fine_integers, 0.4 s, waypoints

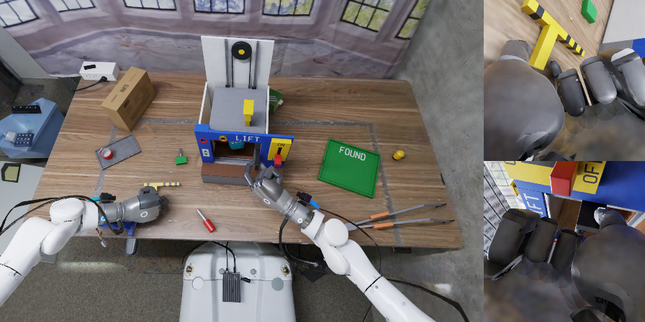R 499 -47 156, 99 13 -11, 4 -79 -61, 17, tips -49 -148 236, -48 -174 236, -21 -141 139, -5 -146 136, 10 -156 126. L 433 299 15, 76 2 -65, 3 -100 0, 37, tips -48 140 229, -48 188 228, -19 147 133, 2 149 132, 19 156 121. Camera 150 12 880, 44 -1 -90, 1 -100 2
49897,-4667,15595,-19475,5338,-16641,1716,-4871,-14766,23611,-4763,-17438,23622,-2117,-14134,13867,-544,-14610,13602,964,-15551,12609,43331,29941,1495,-28391,-428,-13107,3711,-4775,13986,22861,-4844,18812,22835,-1882,14721,13284,248,14857,13226,1857,15636,12127

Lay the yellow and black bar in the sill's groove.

49905,-4638,15605,-19476,5341,-16640,0,-4904,-14705,23636,-4760,-17432,23620,-2117,-14134,13867,-544,-14610,13602,964,-15551,12609,44189,29960,1343,-28349,-496,-13203,3711,-4776,13986,22861,-4844,18812,22835,-1882,14721,13284,249,14857,13227,1857,15636,12127
